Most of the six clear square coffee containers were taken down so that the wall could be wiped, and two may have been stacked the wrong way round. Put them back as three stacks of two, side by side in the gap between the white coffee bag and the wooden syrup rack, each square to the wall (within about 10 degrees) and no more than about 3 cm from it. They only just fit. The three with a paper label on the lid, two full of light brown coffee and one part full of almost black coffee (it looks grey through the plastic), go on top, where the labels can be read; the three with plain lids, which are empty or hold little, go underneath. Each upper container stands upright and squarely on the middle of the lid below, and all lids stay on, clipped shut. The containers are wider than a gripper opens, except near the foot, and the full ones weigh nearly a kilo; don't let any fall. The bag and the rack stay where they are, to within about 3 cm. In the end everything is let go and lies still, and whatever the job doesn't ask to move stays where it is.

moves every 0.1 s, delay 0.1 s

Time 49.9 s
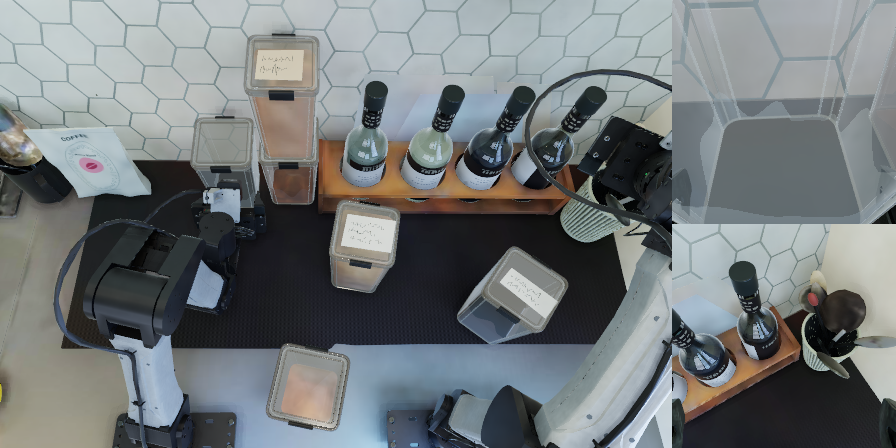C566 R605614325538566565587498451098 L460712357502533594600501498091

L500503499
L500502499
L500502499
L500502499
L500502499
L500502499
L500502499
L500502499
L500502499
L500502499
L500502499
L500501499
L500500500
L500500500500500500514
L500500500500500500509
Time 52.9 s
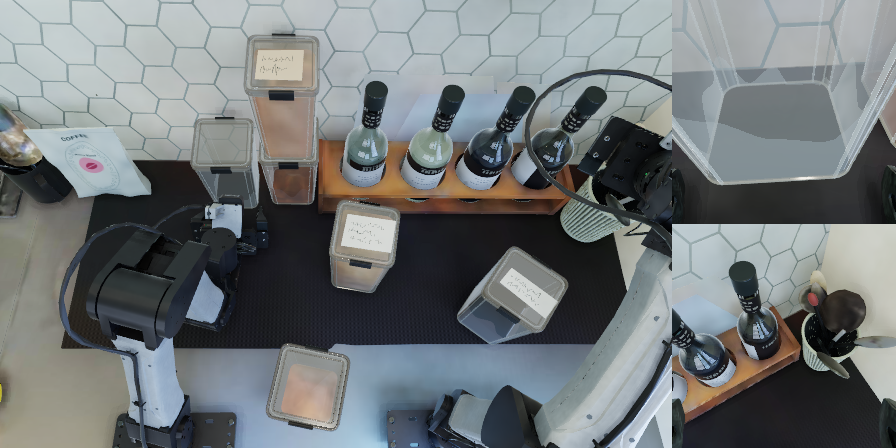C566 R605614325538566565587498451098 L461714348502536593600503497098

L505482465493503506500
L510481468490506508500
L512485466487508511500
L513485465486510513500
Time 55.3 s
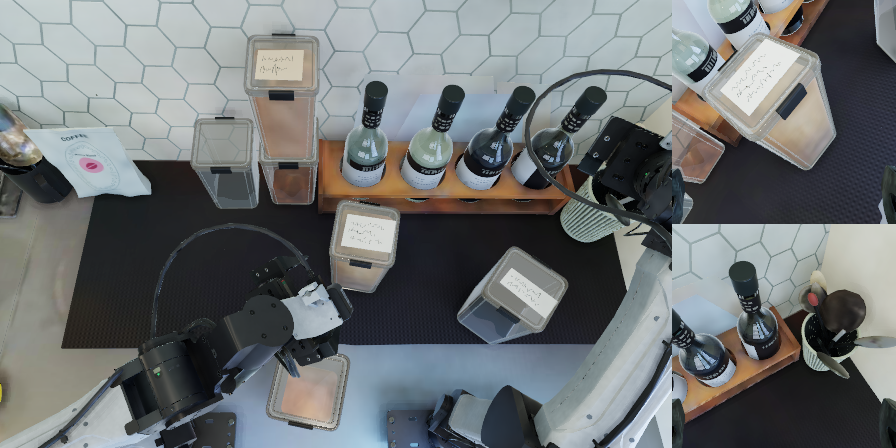C566 R605614325538566565587498451098 L504658293558555561550535421098

L503497489500504504500
L502498491500503503500
L501498492501503503500
L501499493501503503500
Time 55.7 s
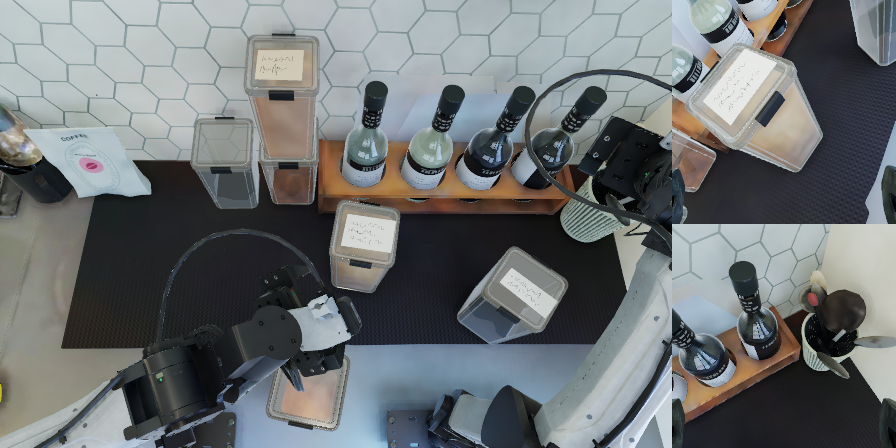C566 R605614325538566565587498451098 L507657290560556558545536418098

L502498493501503503500
L501497494500502502500
L499497496
L497498499
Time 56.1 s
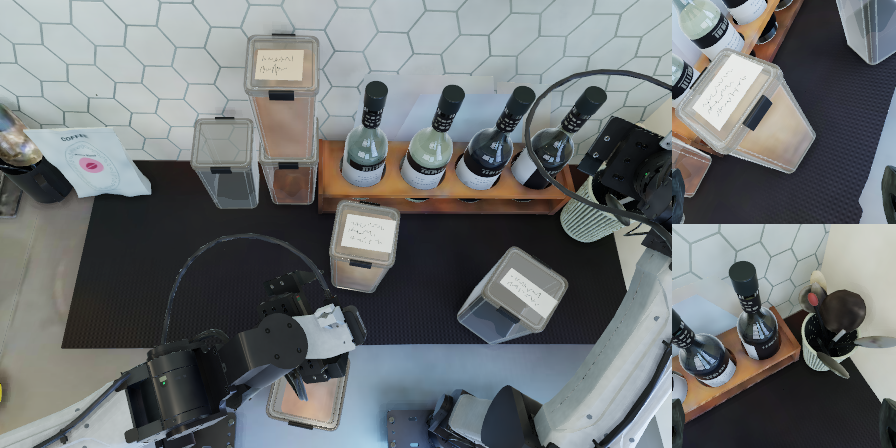C566 R605614325538566565587498451098 L508657287561556556541537417098

L496499500
L496499500
L497498499
L498498500
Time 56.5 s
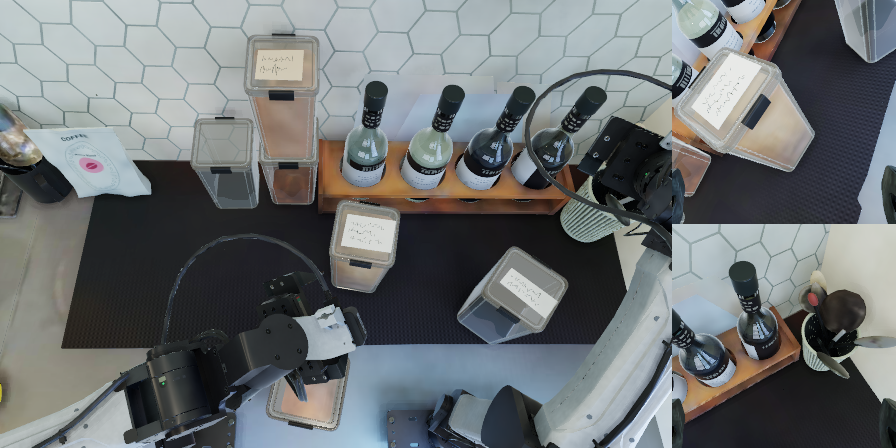C566 R605614325538566565587498451098 L508657287561557556541537417098

L498499500
hold
hold
L508499487501505502500
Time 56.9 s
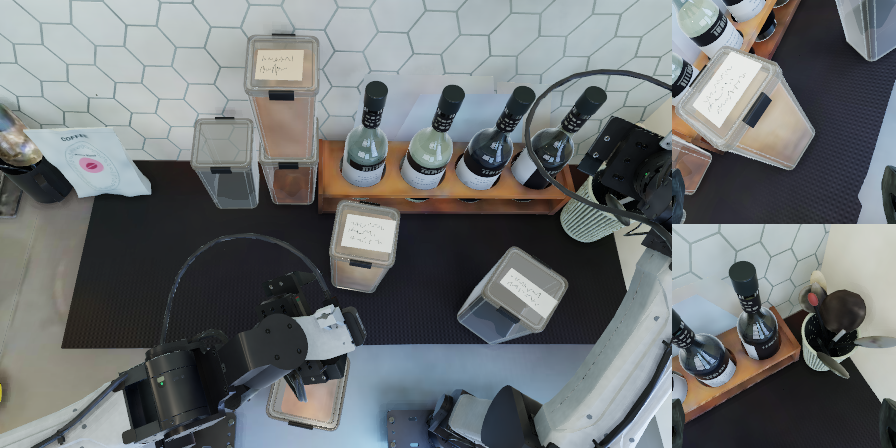C566 R605614325538566565587498451098 L508657287560557556541538417098

L517498475502510504500
L524498466502514506500
L524503465502514509500
L521509466502512511500
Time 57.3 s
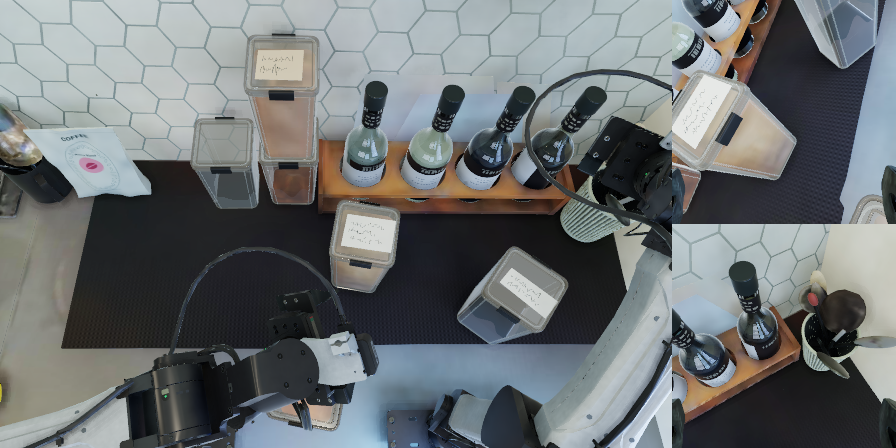C566 R605614325538566565587498451098 L513655279565558549529540413098

L518512467502511512500
L514513466503511514500
L511513465503512515500
L506512473503509513500
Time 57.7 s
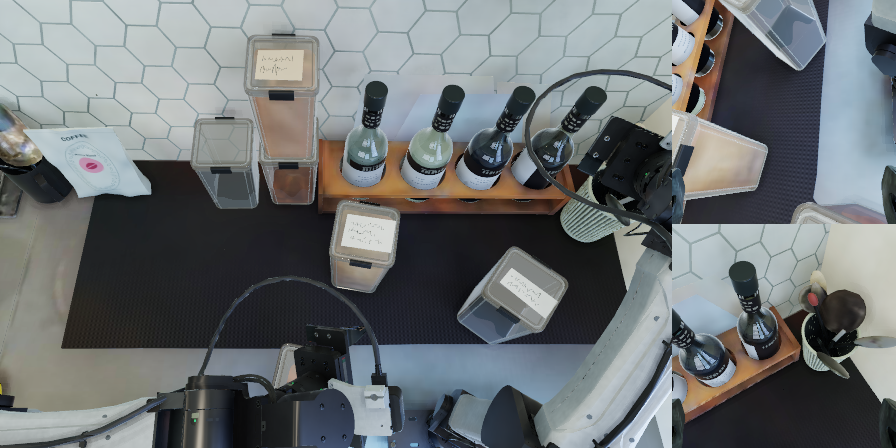C566 R605614325538566565587498451098 L520657266565564540510545411098

L502513475504509515500
L501515474505510518500
L501516474507512522500
L500518476508513524500
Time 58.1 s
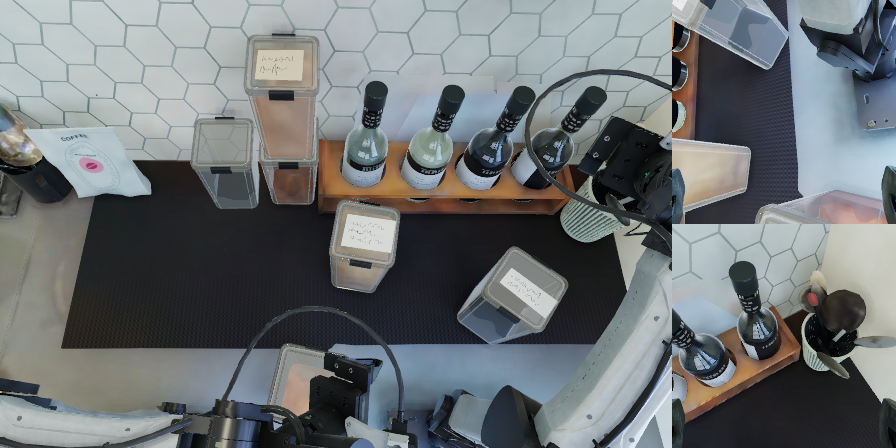C566 R605614325538566565587498451098 L523658257561571534492548413098

L496520482509512526500
L493520484510512526500
L491521485510512526500
L489523486511512526500
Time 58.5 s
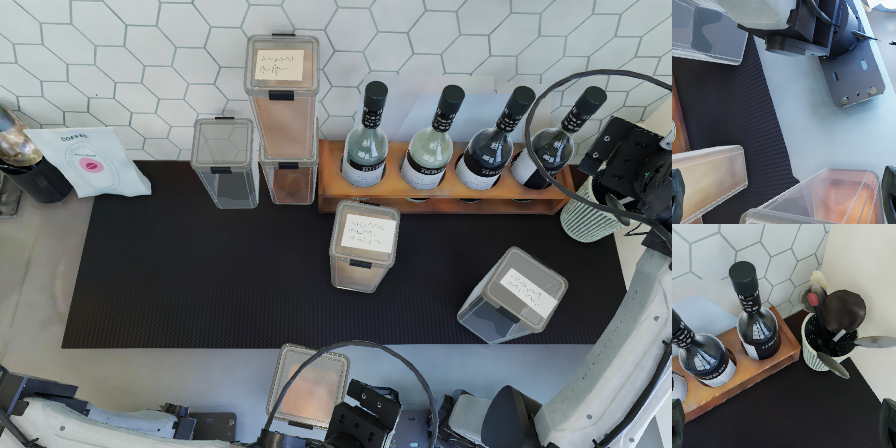C566 R605614325538566565587498451098 L525661249549581532470550419098

L488524487512512525500
L486525488512512525500
L484526491513512525500
L483525493513512525500
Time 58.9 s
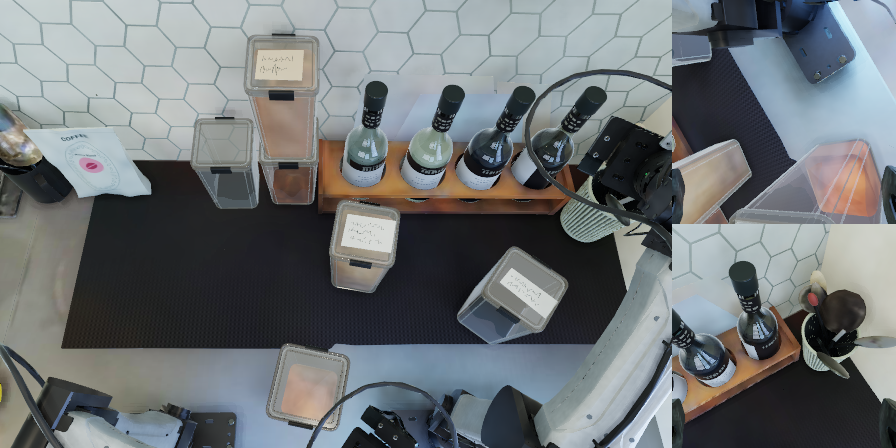C566 R605614325538566565587498451098 L524666244535587535448549430098

L482526494514513525500
L481527495514513524500
L480528495514513524500
L478530495515513523500
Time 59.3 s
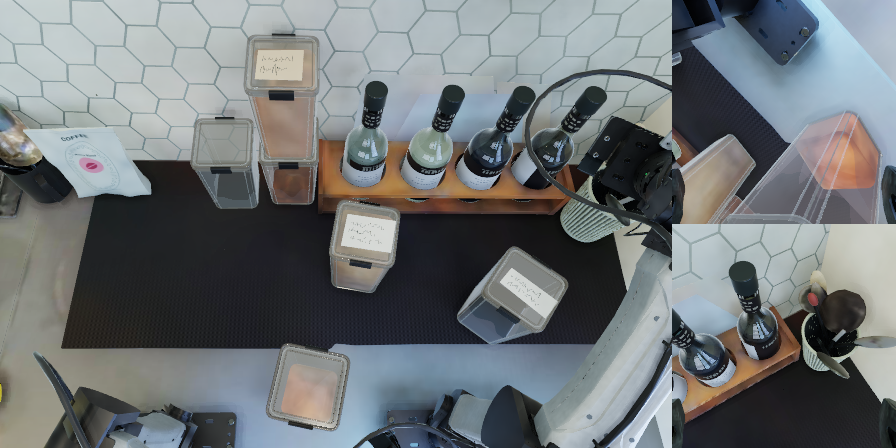C566 R605614325538566565587498451098 L521672240523588541430544443098

L476533496516514524500
L473536497516514525500
L471537500516514525500
L470538501517514525500
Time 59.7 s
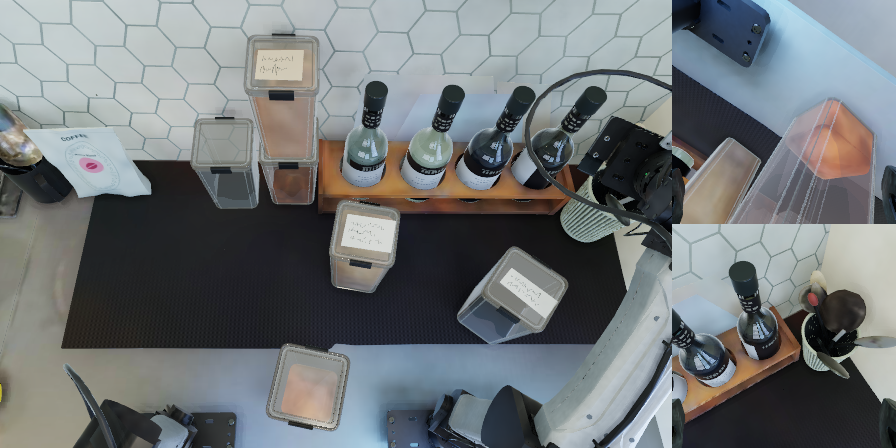C566 R605614325538566565587498451098 L518680235514587548416536460098

L468538502517515525500
L468538502517515524500
L468538506517516523500
L470537509517516522500
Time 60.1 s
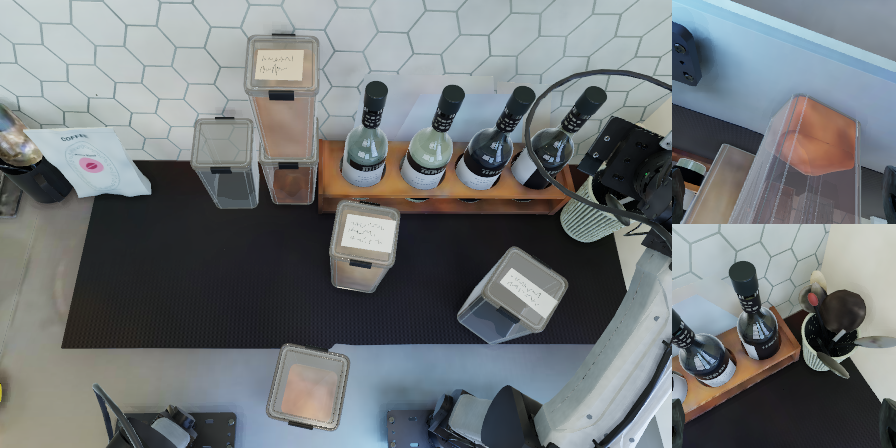C566 R605614325538566565587498451098 L512691233506581558405523478098

L477526511513511517500
L481523516512510515500
L483520519511509514500
L480520522512510514500
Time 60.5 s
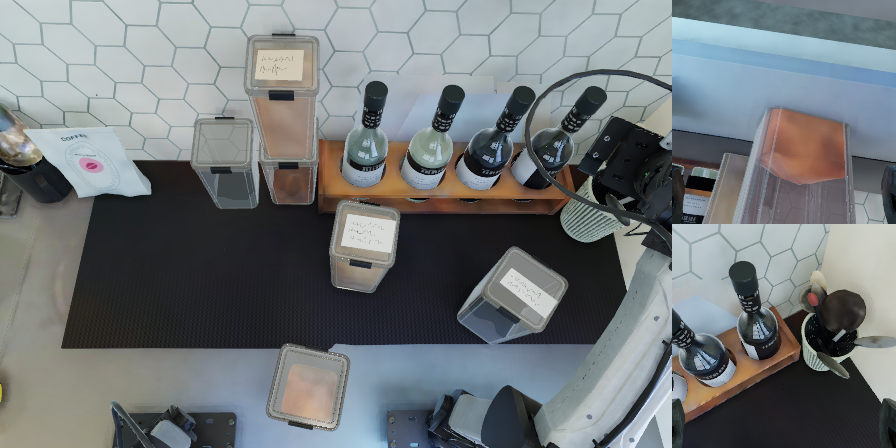C566 R605614325538566565587498451098 L507699233504576564401512492098

L483515518510507512500
L486510518509505510500
L487507519508503509500
L485507521508502509500
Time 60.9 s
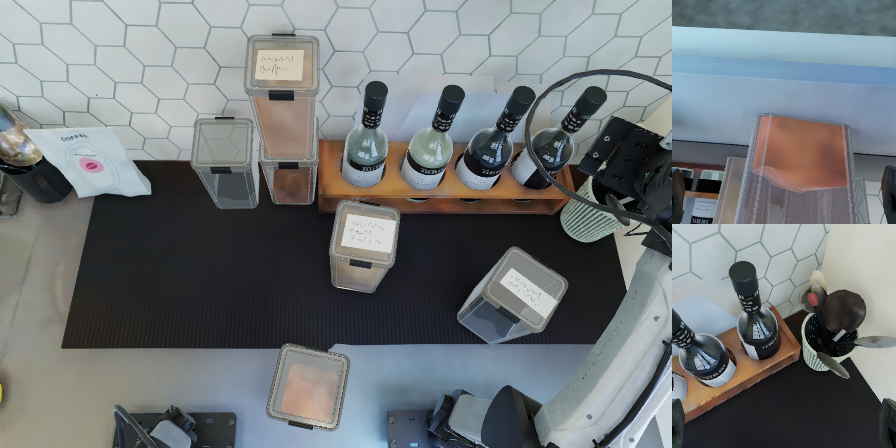C566 R605614325538566565587498451098 L506703236504574568400507499098

L484506522508501509500
L485504521507500509500
L485503520507500508500
L485503519506500508500
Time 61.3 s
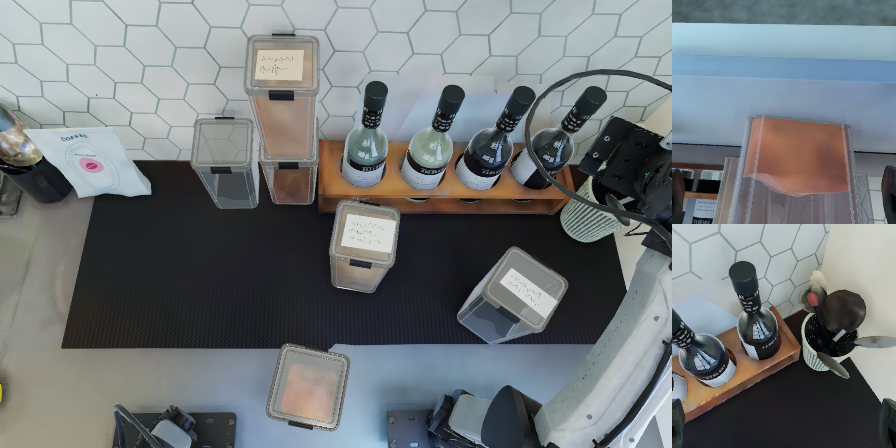C566 R605614325538566565587498451098 L505705239503572569400504500098

L484502518506501508500
L486500516506501507500
L487499513505500507500
L488498511505500506500
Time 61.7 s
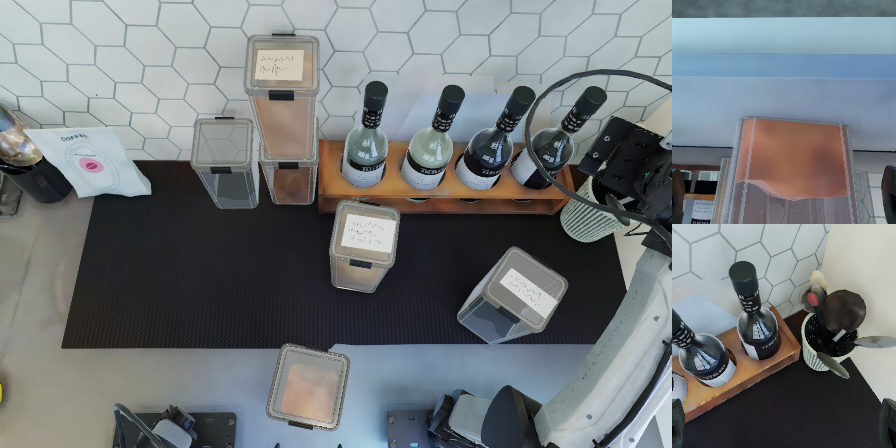C566 R605614325538566565587498451098 L504706241502571570400503501098

L487498511505500506500
L487498511505500506500
L487498511505500506500
L488498509504500506500
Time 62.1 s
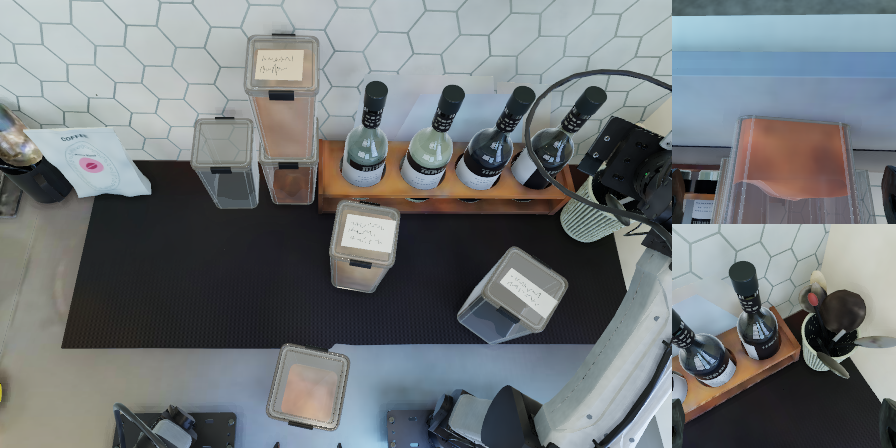C566 R605614325538566565587498451098 L503706242502571571400502501098

L491497507503500505500
L494497505502500503500
L496498503
L498499501
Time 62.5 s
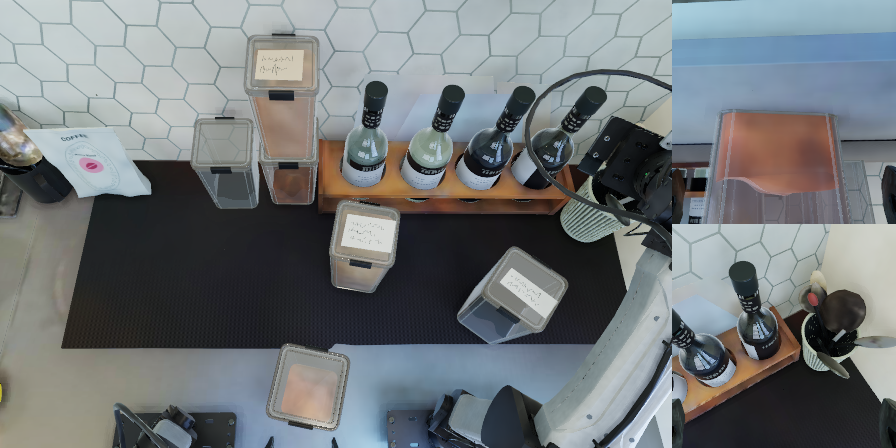C566 R605614325538566565587498451098 L501706244499569573400498501098

hold
hold
hold
L506503506500502499500
L511506512500504498500
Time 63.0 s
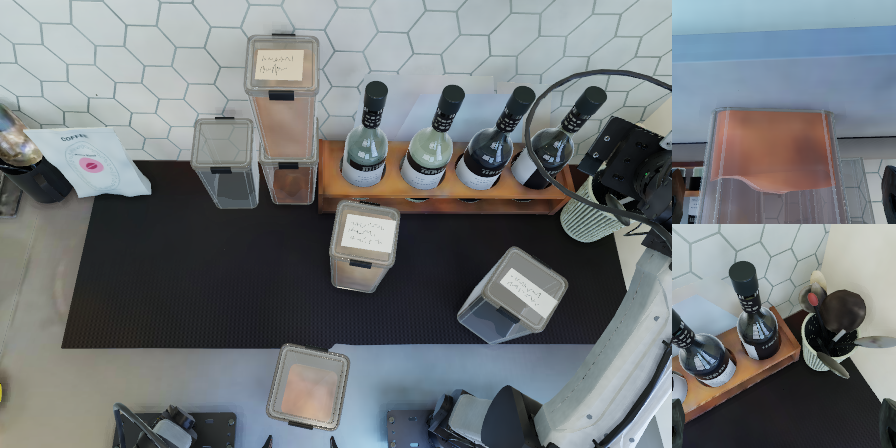C566 R605614325538566565587498451098 L501706244498568573400497501098

L510507518500504498500
L510506518499503498500
L507504513499503498500
L504503509499503498500
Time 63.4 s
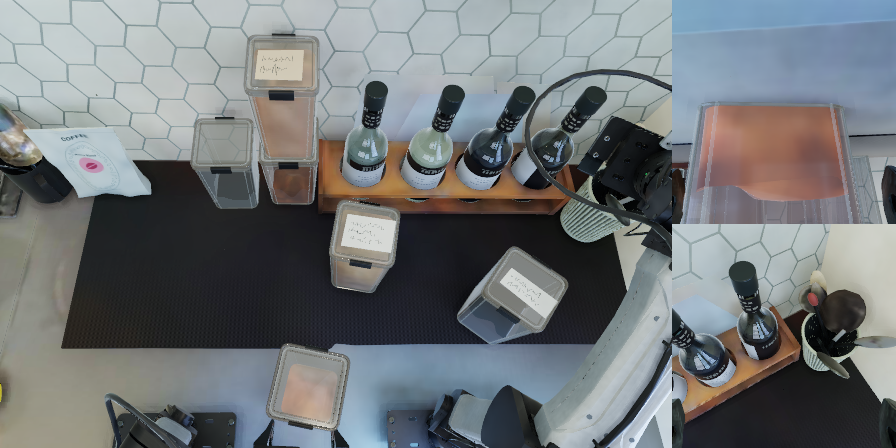C566 R605614325538566565587498451098 L501707250498567574400496502098

L502503505499508498500
L503502505499512498500
L504502507499514499500
L506501508500515500500
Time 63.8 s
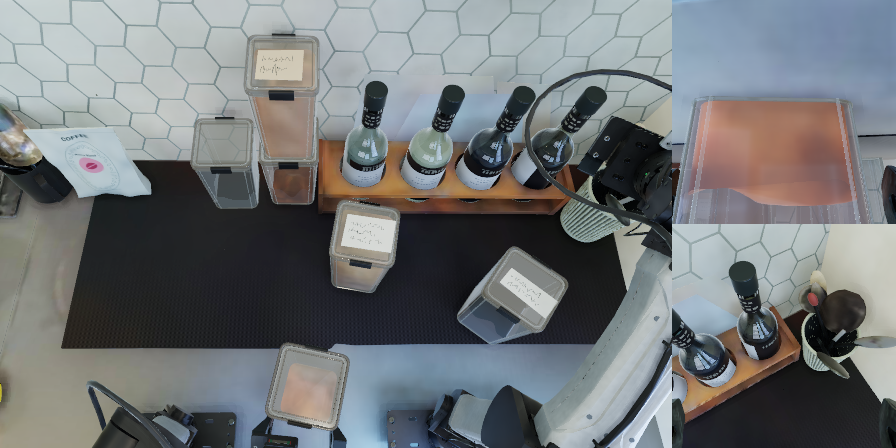C566 R605614325538566565587498451098 L501707253505568573400497509098

L508502509500511500500
L509502508500507499500
L509502507500503499500
L509502506
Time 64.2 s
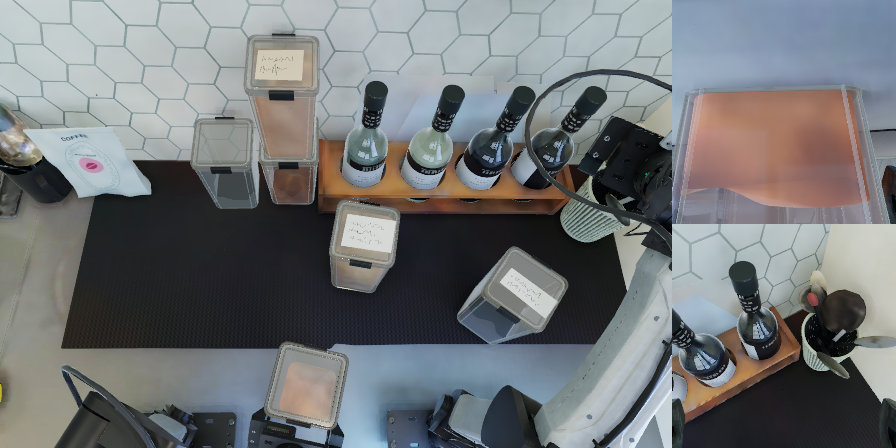C566 R605614325538566565587498451098 L501707256511568572402496519098

L509501503
L508501501
L507501499
L506502498
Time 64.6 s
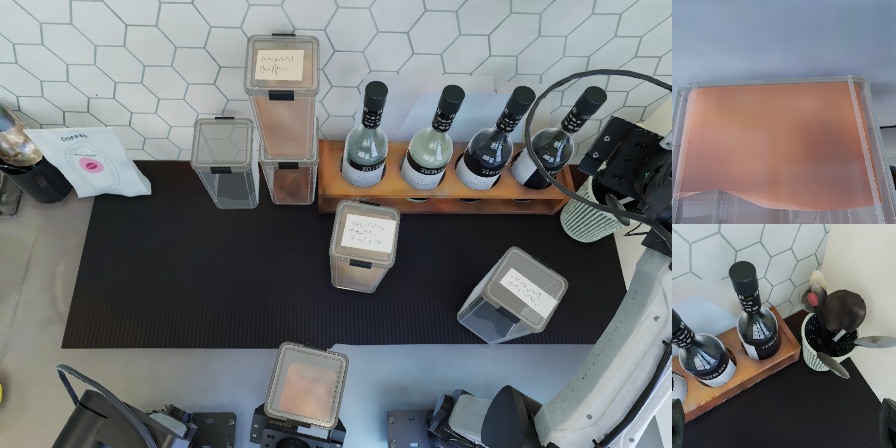C566 R605614325538566565587498451098 L501707258511568572402495520098

L506502498499500497471
L506502498500500497471
L505501499500500497478
L505501499500500498478
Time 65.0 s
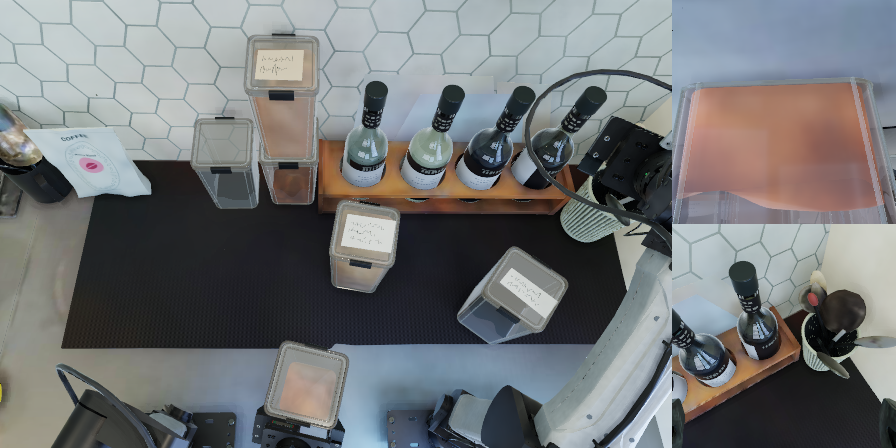C566 R605614325538566565587498451098 L502707258511568572402495520093

L505501499500500498478
L501490500500500500490
L497479502501500502490
L501470500500499500490
L505462499500500497490
L503468501
L498478503
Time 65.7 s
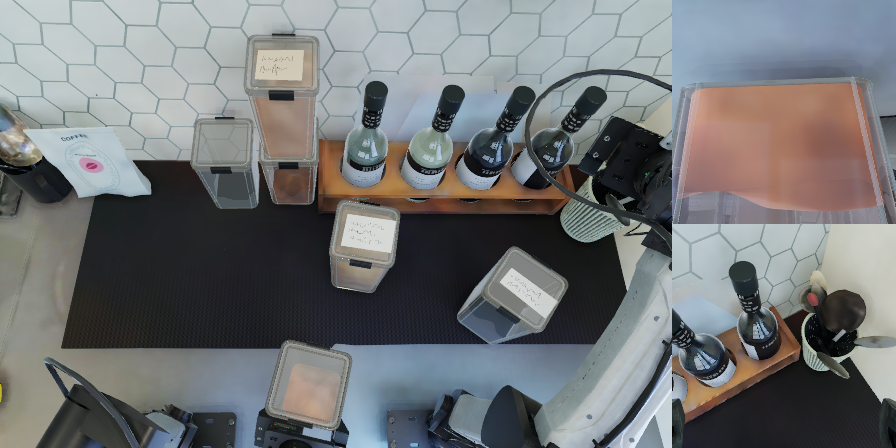C566 R605614325538566565587498451098 L504702256514570570402500520093

L494486505504500503490
L496488505504500503490
L497488504503500502490
L498489503503500501490
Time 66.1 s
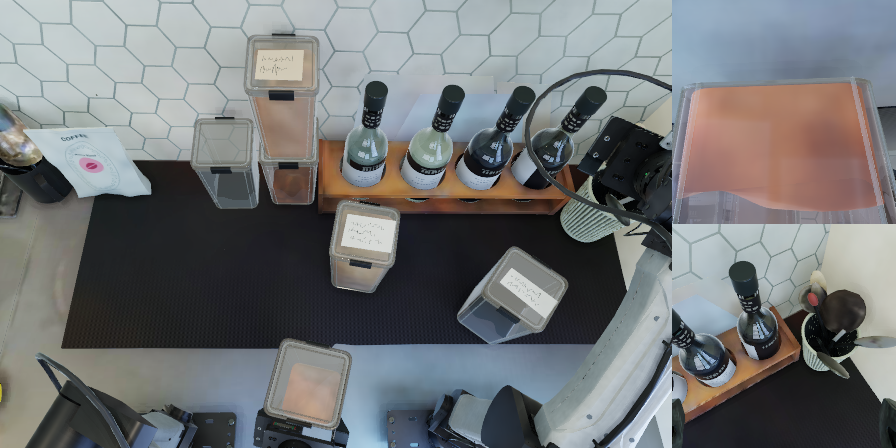C566 R605614325538566565587498451098 L503700257513570570402499520093

L499490503
L499492503
L500493503
L501495502
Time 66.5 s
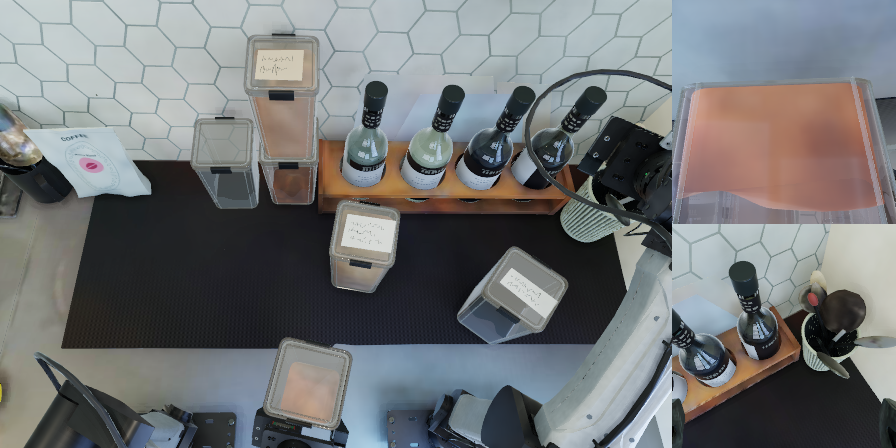C566 R605614325538566565587498451098 L503699257512570571402497520093

L502497502
L502498502
hold
hold
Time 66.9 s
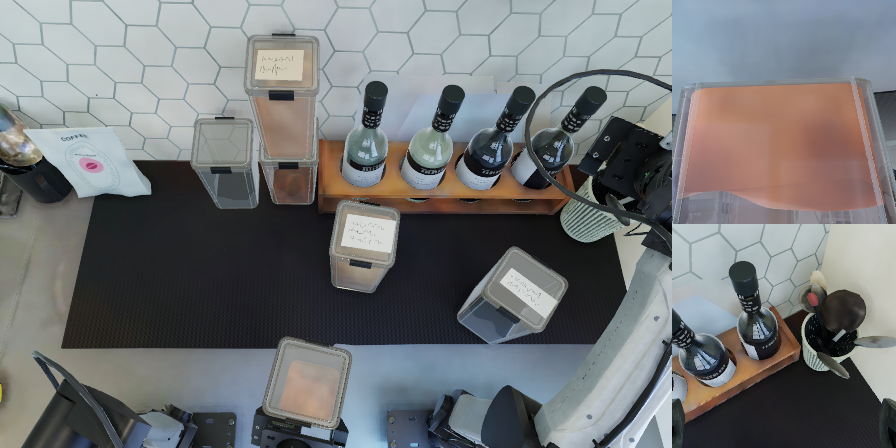C566 R605614325538566565587498451098 L503698257513569572402497520093

hold
hold
hold
L491492509500494501490
L481484519500488502490
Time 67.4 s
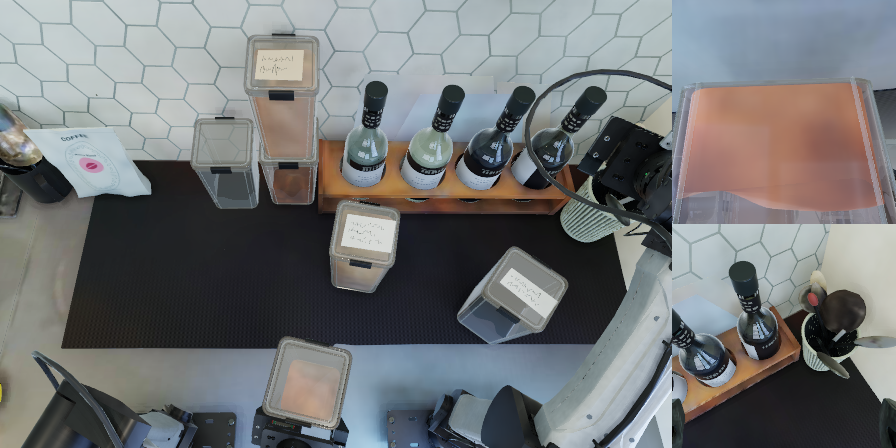C566 R605614325538566565587498451098 L503697258513568572402498519093

L474483528500481502490
L469486531500478502490
L467493531500477503490
L466497529499476503490
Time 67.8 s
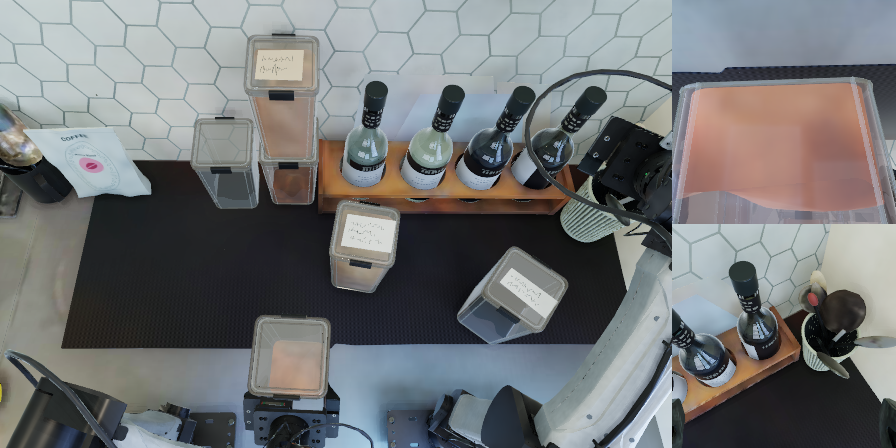C566 R605614325538566565587498451098 L497692267499568573400500499093

L465499527498476502490
L464500525498476502490
L463501523498477502490
L462503521497477503490
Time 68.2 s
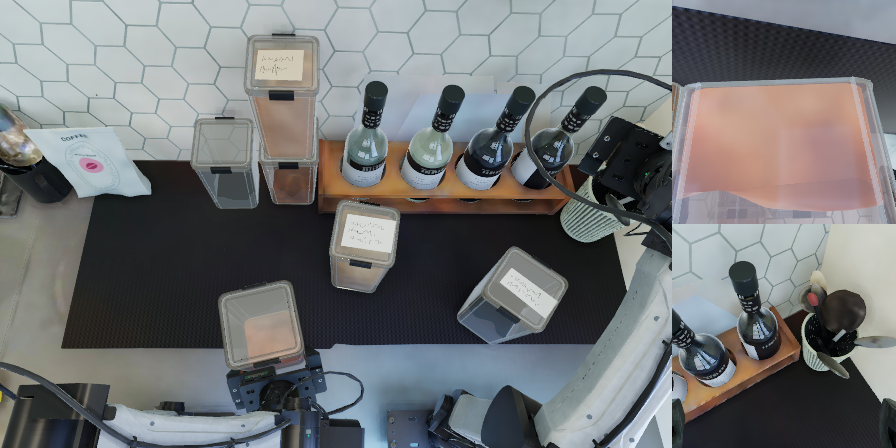C566 R605614325538566565587498451098 L488690278480567571404501472093

L461504519497477504490
L461505517496477504490
L461505514496477504490
L461505513496477503490
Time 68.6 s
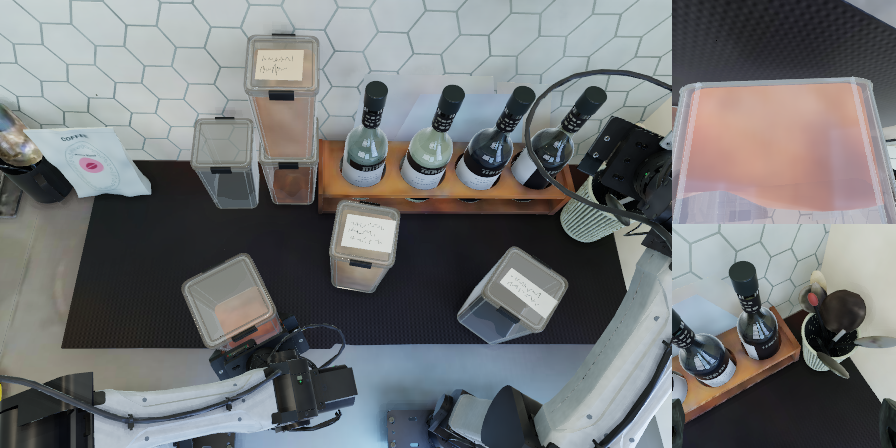C566 R605614325538566565587498451098 L477690287462567564415502447093

L462505511495476503490
L462505511495476502490
L464505510495477502490
L466505509495477502490
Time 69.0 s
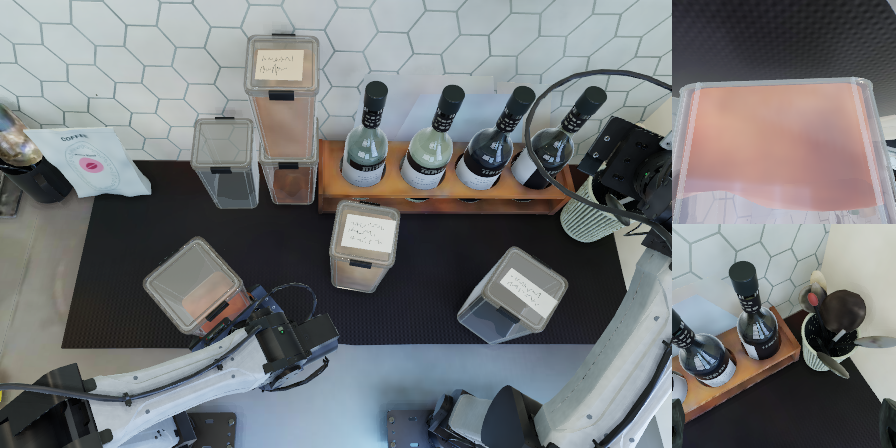C566 R605614325538566565587498451098 L465690294446567551433502426093

L468505509495478501490
L469506510495477501490
L470507510495477500490
L471508511495478500490
